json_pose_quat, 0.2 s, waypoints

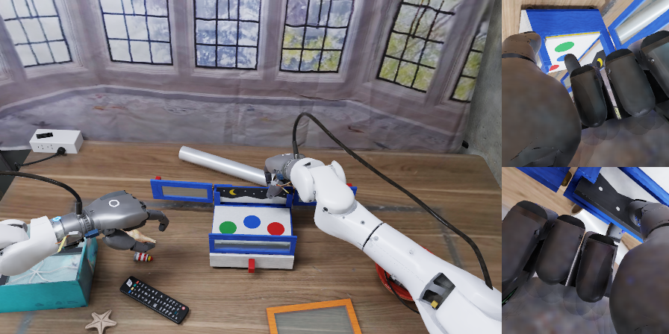R 707 -41 120, 7 8 -99, -99 10 -6, 6, tips -41 -153 231, -40 -167 230, -17 -140 136, 2 -141 135, 18 -144 125. L 537 220 151, 24 -34 -91, 81 -45 38, 31, tips -61 144 228, -59 184 227, -28 144 137, -6 148 132, 11 151 128. Camera -40 31 918, 72 -2 -69, 0 -100 3
{"right": {"position": [0.707, -0.041, 0.120], "rotation": [0.051, -0.672, 0.739, 0.005], "gripper": 0.006, "thumb": [-0.041, -0.153, 0.231], "index": [-0.040, -0.167, 0.230], "middle": [-0.017, -0.140, 0.136], "ring": [0.002, -0.141, 0.135], "little": [0.018, -0.144, 0.125]}, "left": {"position": [0.537, 0.220, 0.151], "rotation": [0.212, 0.850, 0.482, 0.019], "gripper": 0.031, "thumb": [-0.061, 0.144, 0.228], "index": [-0.059, 0.184, 0.227], "middle": [-0.028, 0.144, 0.137], "ring": [-0.006, 0.148, 0.132], "little": [0.011, 0.151, 0.128]}}

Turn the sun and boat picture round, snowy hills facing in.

{"right": {"position": [0.706, -0.041, 0.111], "rotation": [0.050, -0.673, 0.738, 0.006], "gripper": 0.000}, "left": {"rotation": [0.211, 0.850, 0.482, 0.019], "gripper": 0.033, "index": [-0.059, 0.183, 0.227], "little": [0.011, 0.152, 0.128]}}
